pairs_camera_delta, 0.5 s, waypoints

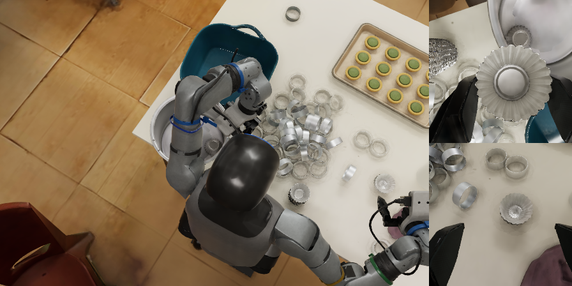R 458 142 1077, -5 -54 84, 100 1 7, 82. L 50 -37 1094, -27 48 84, -66 -72 20, 53. Camera 1183, 0 -33 -94

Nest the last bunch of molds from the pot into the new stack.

R: position x=+0 y=+0 z=+0 | L: position x=+135 y=+27 z=+31 rotation rx=-6.7 ry=-3.4 rz=-24.2 grip=-41
